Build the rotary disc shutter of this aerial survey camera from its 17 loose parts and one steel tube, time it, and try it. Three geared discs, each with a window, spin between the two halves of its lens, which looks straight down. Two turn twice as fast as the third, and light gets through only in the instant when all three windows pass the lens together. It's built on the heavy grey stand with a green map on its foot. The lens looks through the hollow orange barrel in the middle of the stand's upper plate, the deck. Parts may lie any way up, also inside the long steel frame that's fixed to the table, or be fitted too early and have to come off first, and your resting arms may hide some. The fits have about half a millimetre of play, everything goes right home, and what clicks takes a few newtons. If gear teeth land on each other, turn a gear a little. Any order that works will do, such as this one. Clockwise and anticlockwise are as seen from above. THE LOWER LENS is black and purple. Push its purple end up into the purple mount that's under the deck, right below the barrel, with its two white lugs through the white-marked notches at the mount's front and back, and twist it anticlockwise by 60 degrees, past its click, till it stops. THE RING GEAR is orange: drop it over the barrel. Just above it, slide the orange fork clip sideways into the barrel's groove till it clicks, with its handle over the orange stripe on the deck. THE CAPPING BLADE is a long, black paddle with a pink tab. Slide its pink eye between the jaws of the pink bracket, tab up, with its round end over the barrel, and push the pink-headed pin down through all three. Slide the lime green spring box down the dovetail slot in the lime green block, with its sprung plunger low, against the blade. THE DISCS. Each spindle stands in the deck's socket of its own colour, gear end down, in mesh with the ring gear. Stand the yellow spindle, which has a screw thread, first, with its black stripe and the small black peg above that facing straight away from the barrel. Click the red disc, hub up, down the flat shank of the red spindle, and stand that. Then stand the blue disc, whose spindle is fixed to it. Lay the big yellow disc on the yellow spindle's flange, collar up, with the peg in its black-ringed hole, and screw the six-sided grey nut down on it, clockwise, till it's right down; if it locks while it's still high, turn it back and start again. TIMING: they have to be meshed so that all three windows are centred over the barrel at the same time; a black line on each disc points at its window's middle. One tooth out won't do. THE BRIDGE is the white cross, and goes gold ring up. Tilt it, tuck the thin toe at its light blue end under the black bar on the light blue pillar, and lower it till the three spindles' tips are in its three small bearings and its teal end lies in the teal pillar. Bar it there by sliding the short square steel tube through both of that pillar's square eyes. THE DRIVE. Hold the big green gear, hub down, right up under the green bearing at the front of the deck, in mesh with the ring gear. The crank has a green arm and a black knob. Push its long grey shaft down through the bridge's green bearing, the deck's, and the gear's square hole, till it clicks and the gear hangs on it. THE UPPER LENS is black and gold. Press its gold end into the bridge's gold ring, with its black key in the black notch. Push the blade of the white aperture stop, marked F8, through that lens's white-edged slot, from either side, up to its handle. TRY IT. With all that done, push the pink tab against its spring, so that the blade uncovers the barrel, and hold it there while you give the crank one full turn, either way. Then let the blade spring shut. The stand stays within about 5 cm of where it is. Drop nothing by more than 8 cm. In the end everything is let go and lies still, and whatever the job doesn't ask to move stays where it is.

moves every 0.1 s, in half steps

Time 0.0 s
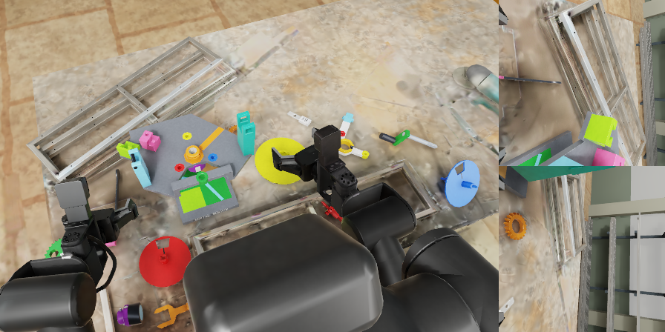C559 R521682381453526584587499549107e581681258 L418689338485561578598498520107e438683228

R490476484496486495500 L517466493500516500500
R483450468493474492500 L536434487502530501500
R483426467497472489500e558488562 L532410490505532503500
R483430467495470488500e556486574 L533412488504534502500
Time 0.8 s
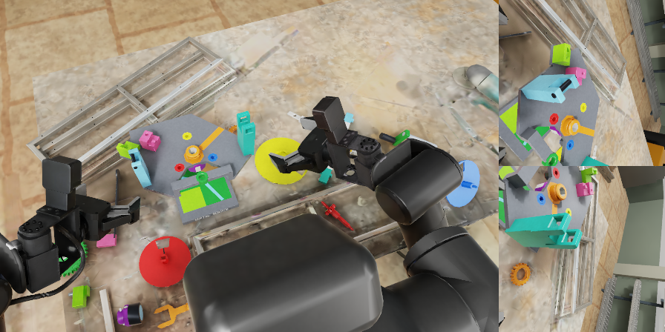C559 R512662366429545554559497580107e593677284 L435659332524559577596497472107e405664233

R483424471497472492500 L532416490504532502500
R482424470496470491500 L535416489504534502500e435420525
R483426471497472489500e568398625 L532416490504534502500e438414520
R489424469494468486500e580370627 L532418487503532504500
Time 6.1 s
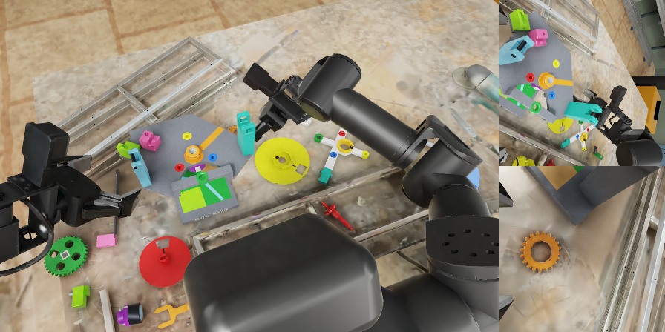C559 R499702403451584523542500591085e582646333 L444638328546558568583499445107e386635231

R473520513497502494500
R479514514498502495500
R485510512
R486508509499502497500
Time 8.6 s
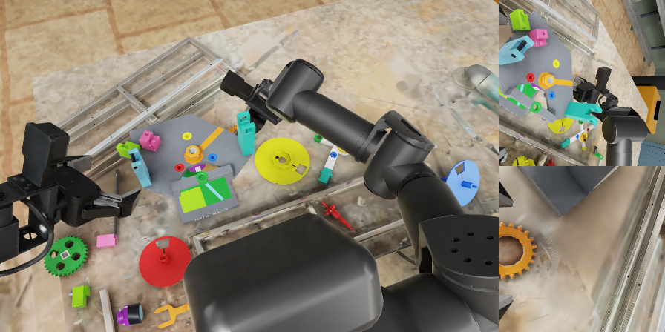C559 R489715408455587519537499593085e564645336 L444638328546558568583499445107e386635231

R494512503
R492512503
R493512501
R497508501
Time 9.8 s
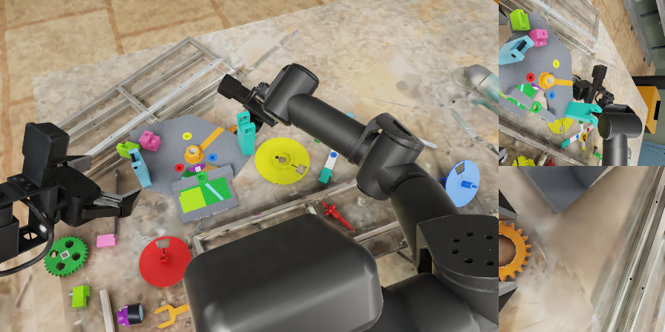C559 R487718409455587519537499593063e561645336 L444638328546558568583499445107e386635231

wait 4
R500476500
R500450500
R477418515502486501490
R455402526502474501490
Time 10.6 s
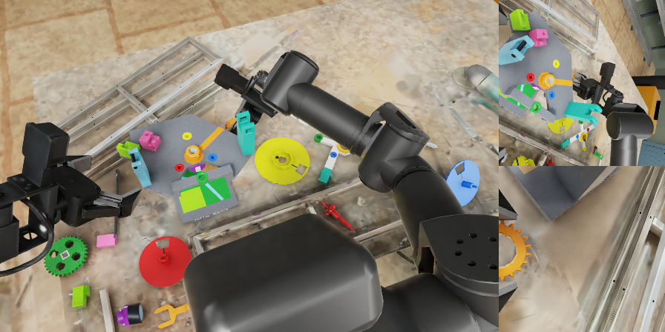C559 R484707410454587515530500595063e560640339 L444638328546558568583499445107e386635231

R449392525503472499490
R452390514503476499490
R458392490503478499490
R463396467503478499490
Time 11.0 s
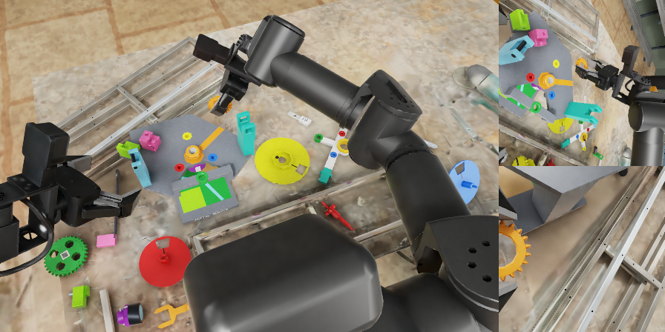C559 R474686409452588506513500599063e554628343 L444638328546558568583499445107e386635231

R471412438501478498490
R482426421501480498490
R489450418501482498490
R493470427503486499490
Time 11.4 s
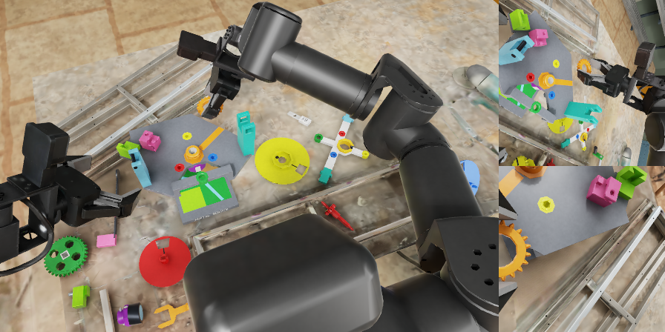C559 R471673394453588501499499600063e560624344 L444638328546558568583499445107e386635231

R496478430502488501490e526514498
R497488453500492500490
R494496450498492499490
R495498436498490499490
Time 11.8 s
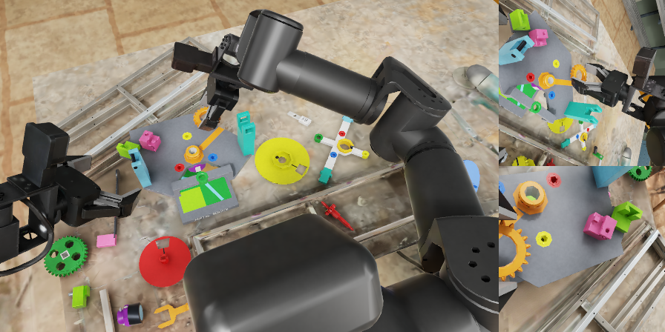C559 R470670382453588498493499600063e563626344 L444638328546558568583499445107e386635231

R491498430500488500490
R495500453500492500490
R487504464500494500490
R483508471500494500490
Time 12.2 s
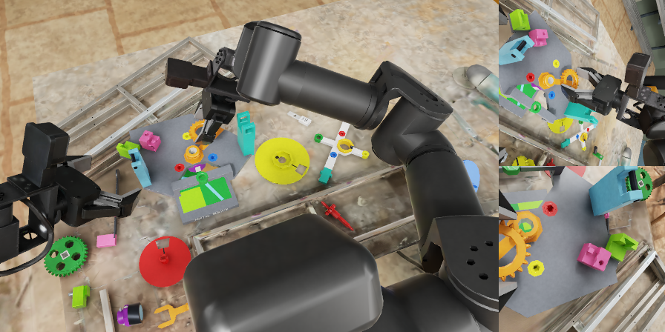C559 R468670373454588496487498599063e564627343 L444638328546558568583499445107e386635231

R480510469498492499490
R486510475498494499490
R487508477500494500490
R490506484
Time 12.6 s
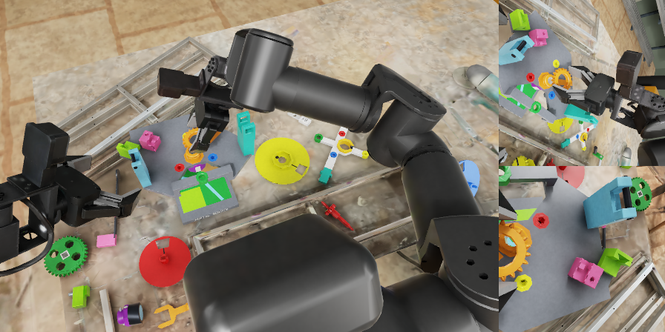C559 R465671369454589494483498599063e562628343 L444638328546558568583499445107e386635231

R489506486500496500490
R491506486e499492502
R492506485500496500490e499490502
R494502490
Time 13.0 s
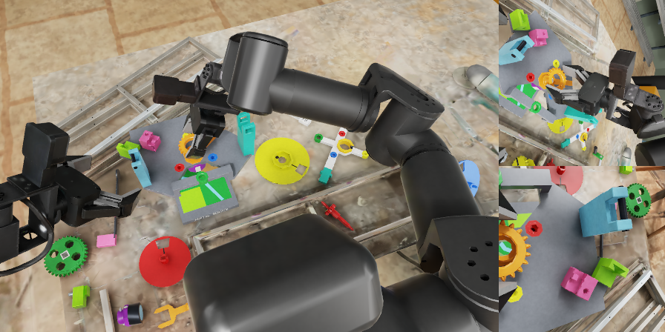C559 R463672366454588493481498598063e561627343 L444638328546558568583499445107e386635231

R496502495
R499502497
hold
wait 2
R500504496497500501490
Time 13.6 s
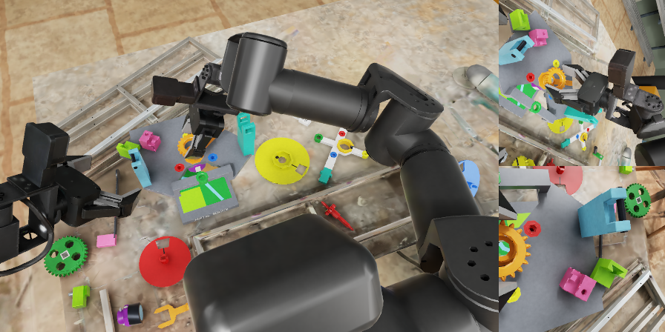C559 R462673365454588492481498598063e561628343 L444638328546558568583499445107e386635231

R500506496495500502490
R499510497
R500512500
R502514501
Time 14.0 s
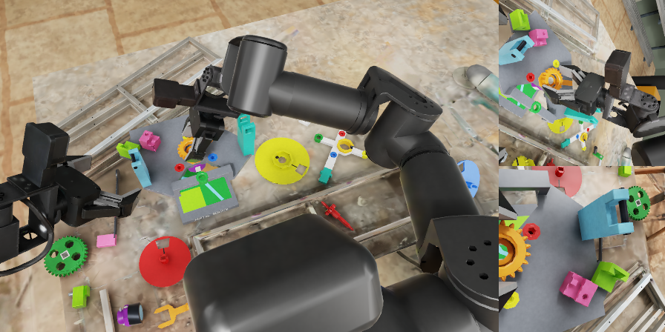C559 R462674364453588490480500598063e561629343 L444638328546558568583499445107e386635231

R502514501
R502516501
R502516501
R502518501
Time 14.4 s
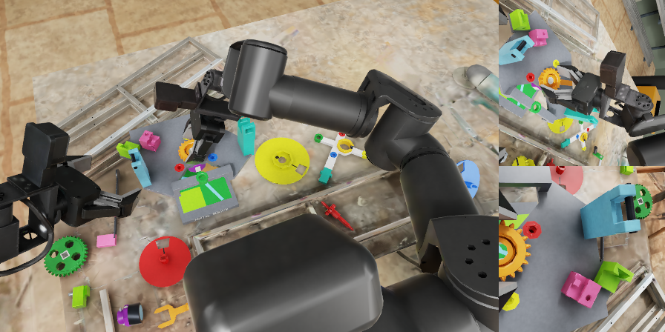C559 R462677365453588491481500598063e562630343 L444638328546558568583499445107e386635231

R500520500
R500512500
R503514499e506496501
R503520499e506498501
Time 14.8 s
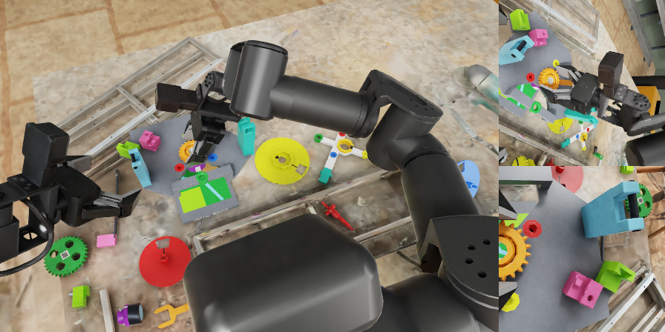C559 R462678365452587491481500598063e562630343 L444638328546558568583499445107e386635231

R502520501
R503518499
R503508499
R503506499
R501506498
R500506500
R500506500
R503506499
R503506499
R500504500
R501504498
R503506499
R500506500
R500504500
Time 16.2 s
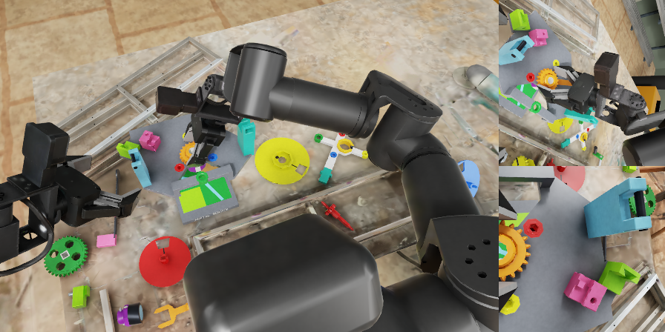C559 R462680365453588491481500598063e562630342 L444638328546558568583499445107e386635231

R503504499500500500516
R503506499500500500516
R501504498500500500513
hold
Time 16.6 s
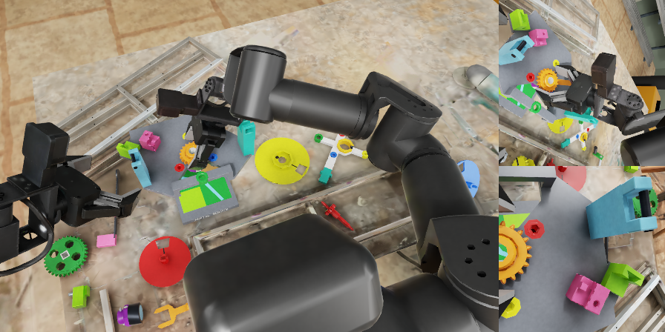C559 R462681364453588490481500598077e563631342 L444638328546558568583499445107e386635231

hold
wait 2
R510480503
R521460507
R525448508
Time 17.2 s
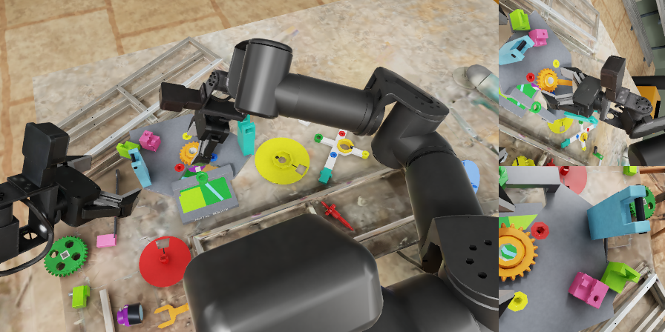C559 R465676365453588491481500598077e565629343 L444638328546558568583499445107e386635231

R526448507
R518462473500500500495
R511474445501500498495
R506480427
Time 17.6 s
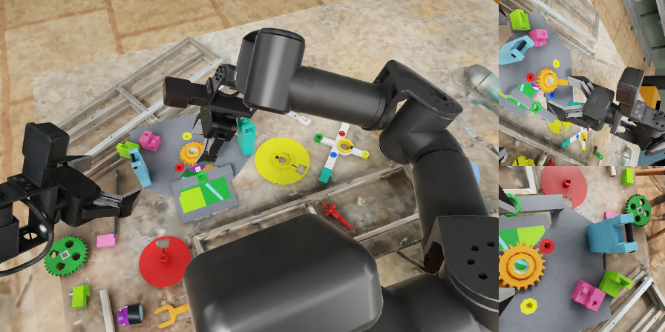C559 R469669359454588492481500598074e567627343 L444638328546558568583499445107e386635231

R503488454
R502498454501496498495e497502501
R505508437502498496495e492510498
R505506426502498496500
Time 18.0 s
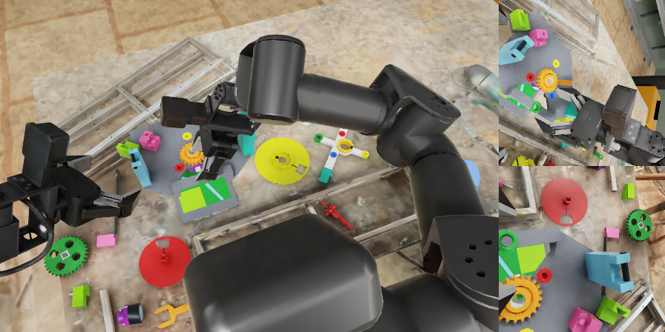C559 R470669348455589492480499598069e567628343 L444638328546558568583499445107e386635231

R503504452
R502506456502498496500
R506516440503498495500e495478506
R506518436503498495500
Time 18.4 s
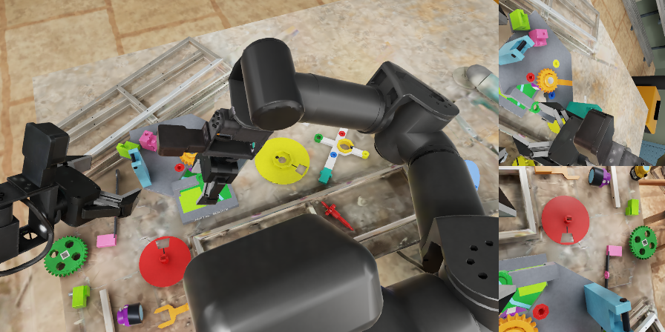C559 R471671336458590493479497598069e565627343 L444638328546558568583499445107e386635231

R501512462
R502518458500498496492e490494502
R505524442503498495492e487490502
R506528436504498493495
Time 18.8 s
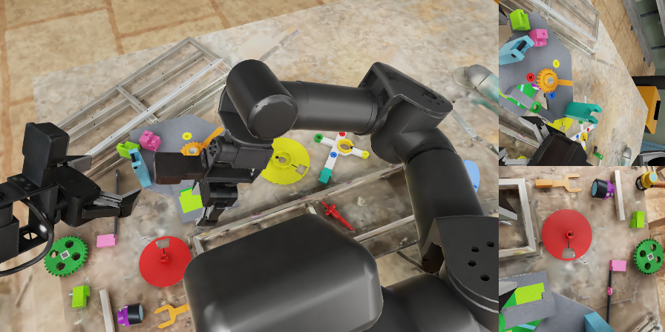C559 R472675325460592495479496598062e563626344 L444638328546558568583499445107e386635231

R503518459503498495500
R502522458503496495500
R502528445504498493500e486464506
R505536430502496492500e478460507
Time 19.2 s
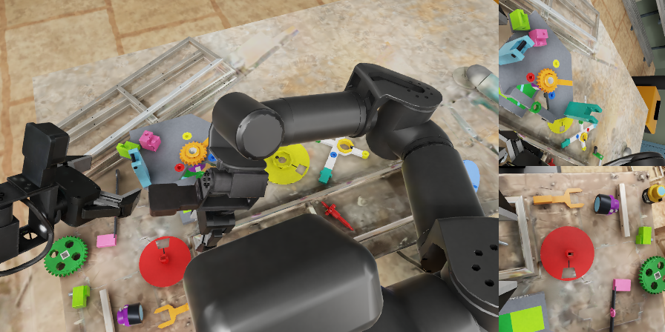C559 R472680315464593496478496597062e560623344 L444638328546558568583499445107e386635231

R507524465505496494500
R506526463504496493492
R502534449504498493492
R503542434505496491494e457496496
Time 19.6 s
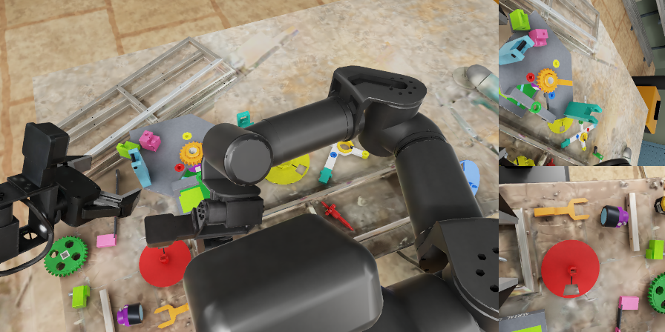C559 R472686306468595499476493597055e554622344 L444638328546558568583499445107e386635231

R504528457503496495500e471492499
R503530463500494496500
R498542456498494495500
R501548446497492494500
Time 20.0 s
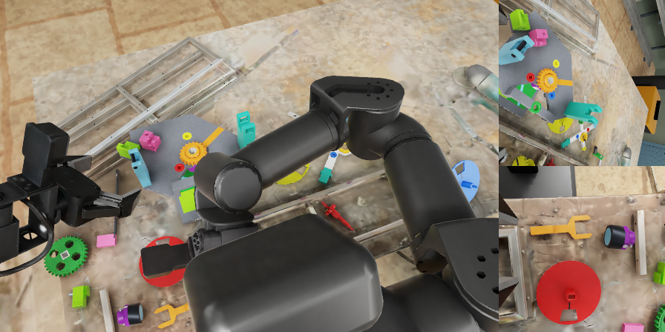C559 R472693297471596498472494596054e548623343 L444638328546558568583499445107e386635231

R501534462497494496500
R498532478497494496500
R493534487497494496500
R496534487496494495500
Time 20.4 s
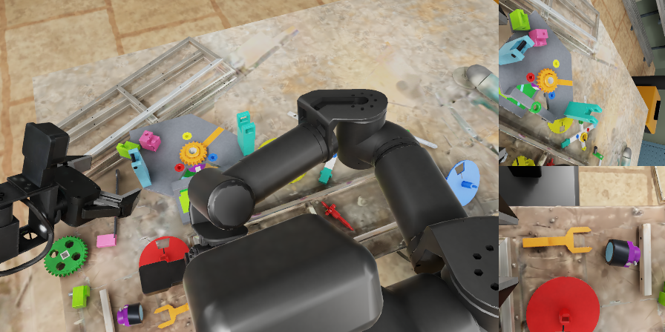C559 R471699293473596495468496594054e545628341 L444638328546558568583499445107e386635231

R497528489496494495500
R497522492497494496500
R499518493
R499516493
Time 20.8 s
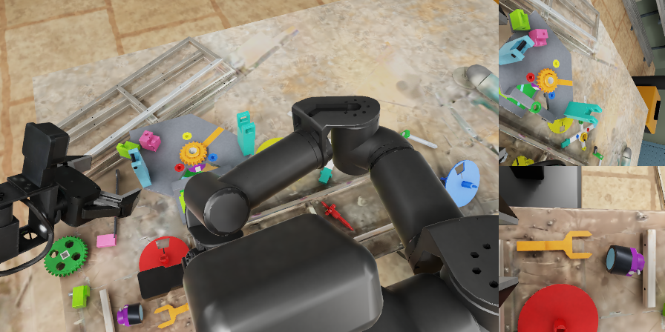C559 R470703291474596493465497593054e543630340 L444638328546558568583499445107e386635231

R499516493497496496500
R499516493
R500514496
R501510494
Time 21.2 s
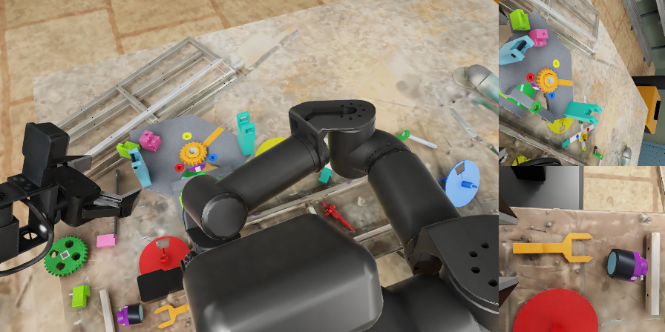C559 R470706291476597492463498593054e542632339 L444638328546558568583499445107e386635231

R500504496
hold
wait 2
R496504495493498514500
R488504492488498528500
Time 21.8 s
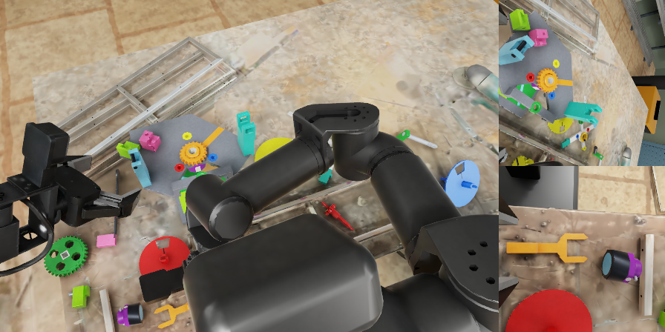C559 R468707290469594489462498593054e546634339 L444638328546558568583499445107e386635231

R492504489484500530500
R491502486484498530500
R496502491491500518500
R498504490491500518500
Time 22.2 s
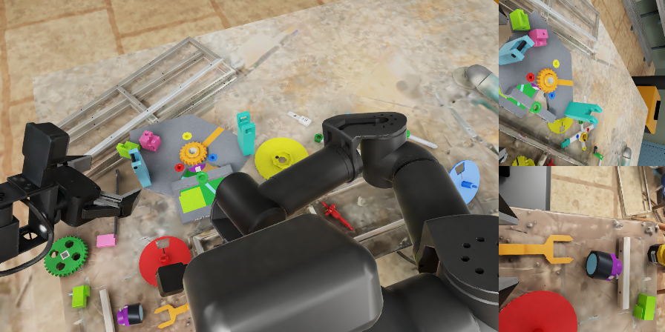C559 R466707289452586481462499592054e559640339 L444638328546558568583499445107e386635231

R489502490488498528500
R501506494489500517500
R505504494495500504500
hold
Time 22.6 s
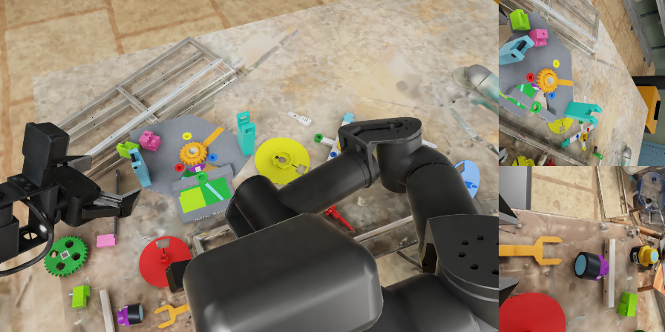C559 R465707288444579477462499592054e567642338 L444638328546558568583499445107e386635231

hold
hold
hold
R489514494500500500480
R481526493500500500480
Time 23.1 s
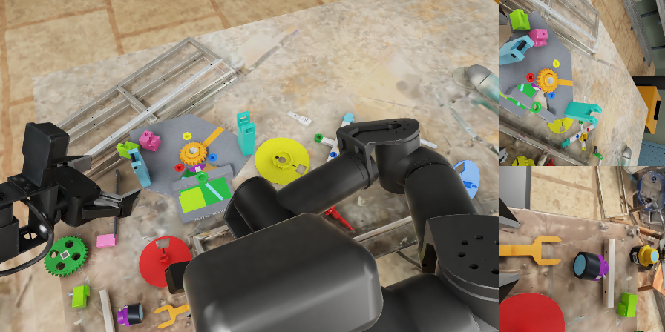C559 R464708288443579477462499592047e566642338 L444638328546558568583499445107e386635231

R486522493498500499487
R489518494
R487518495
R489516494
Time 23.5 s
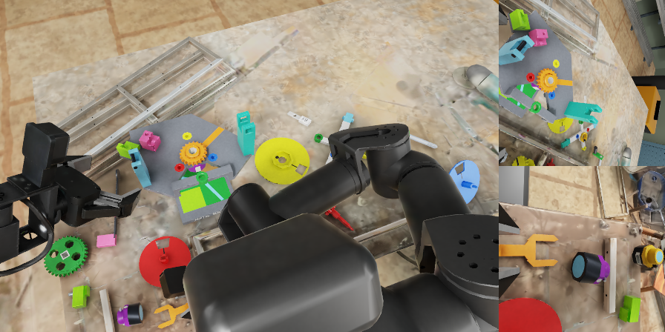C559 R461713286443579477462500592034e563645336 L444638328546558568583499445107e386635231

R491514495
R491512495
R492512494
R491512495
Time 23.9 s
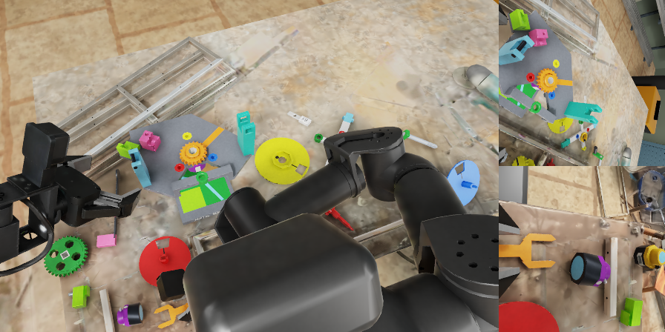C559 R459715286443579477462500592034e561646336 L444638328546558568583499445107e386635231

R495510497
R495508497
R495508497
R496504498500500500466
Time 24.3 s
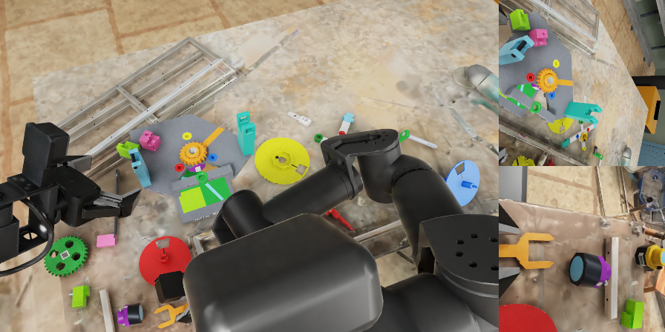C559 R458716285444579477462500592028e560647335 L444638328546558568583499445107e386635231

R498502499500500500466
R498500499500500500479
R498500499500500500487
R500500500500500500487
R500500500500500500487
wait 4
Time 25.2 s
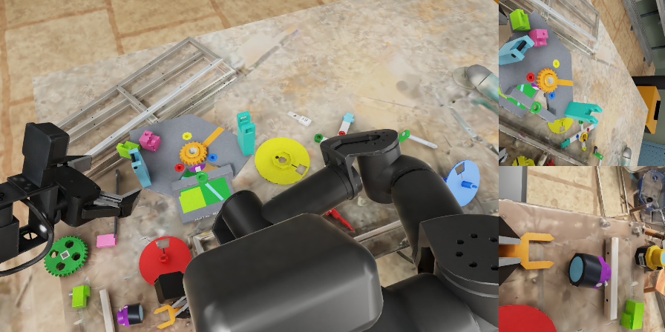C559 R458716285443579477462500592014e560647335 L444638328546558568583499445107e386635232

R500476500 L520506501488504492488
R500450500 L537512503477508484488
R503432515511498510490 L539512507476510481478
R509430530523496516490 L537510508478508482485e498482535
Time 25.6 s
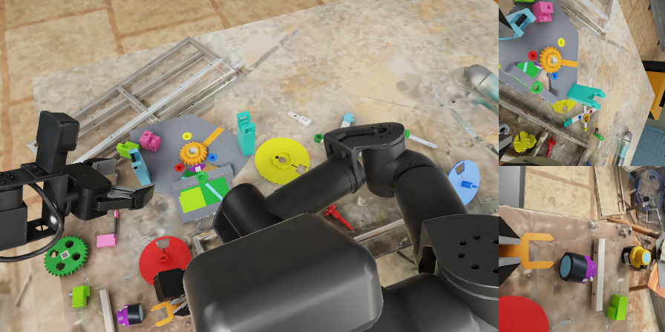C559 R459707286441578480461494592014e561644337 L451641329556561556579481441088e387635239

R512448524520496513490 L526508507484506487491e494478520
R510448523521494516490e529482508 L526510507482506486485
R516442531528494519490e537478508 L538512504476508481487
R517438532530494520490 L544514507474510480479
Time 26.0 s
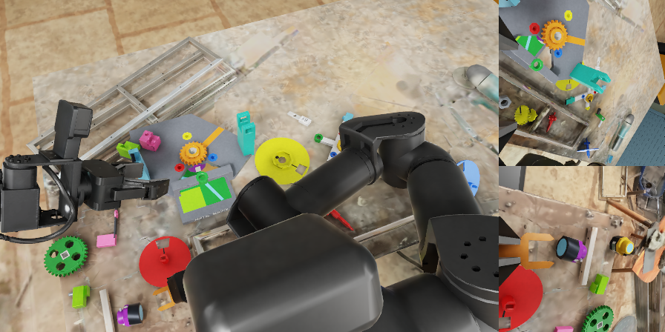C559 R462696292432573491460473588014e568639339 L458643329567561543572463442069e387633246

R516440531530492520490 L544514507474510480486
R518446530530492520490 L544514507473510479479e508490540
R518450530530492520490 L544516507473510479485e509488539
R517452527530494520490 L541514508474508480486
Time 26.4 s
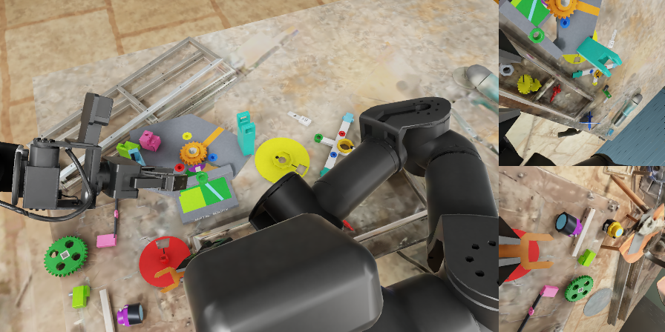C559 R465685298422562503462448577014e575631341 L467646331578556527560441446046e390633255

R517454527530494520490 L544514507473508479493
R518458525530492520490 L544514507473510479500
R518462525528492519490 L542516506474510480500
R518466525529494517490 L525508504484506487500e507490522
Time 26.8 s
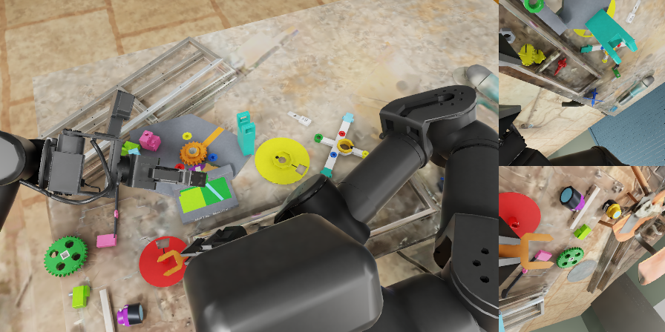C559 R467675304413547511468427561014e583624341 L476648331587547512547424455041e394635262

R518466525529494517490 L508502502495502497500e495480504
R519468524528492519490
R517470527528494519490
R517476527529496517490
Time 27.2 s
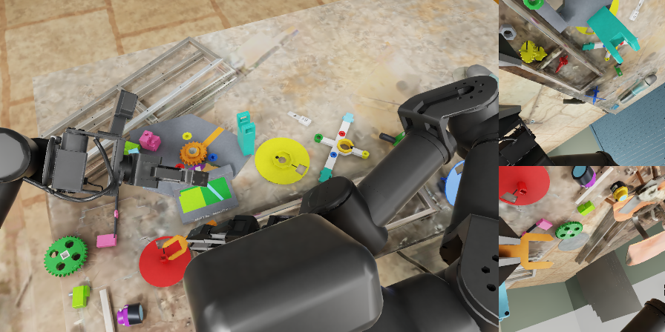C559 R470668309406530515478412542014e590618340 L476649332587547511547424456041e393633263

R517474524530496520490
R517478524528496519490 Le493484496
R516482526528496519490 Le491482495
R514482525528498519490e521502490
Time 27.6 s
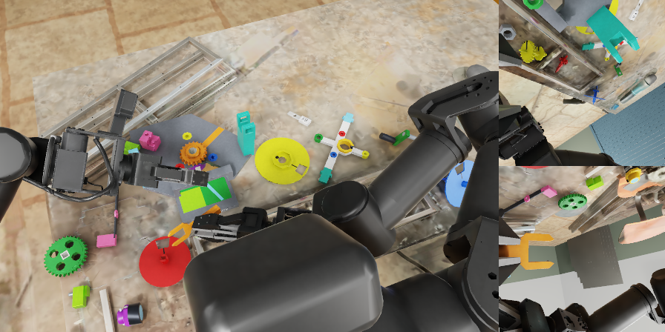C559 R473662314402511516492402520013e594615339 L476648332587547511547424455041e393631263

R515486523528498519490e518508491
R514488521527498521490
R512490520527496521490
R510490519527496521490
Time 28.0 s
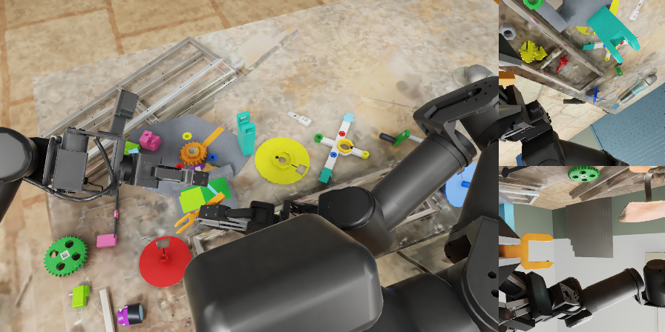C559 R475658318401491514509400500013e596616338 L476648332587548511547424455041e392631263

R510492519528498519490 Le494484495
R509494518528498519490 Le492484494
R510494516527496521490
R506498510517498511490
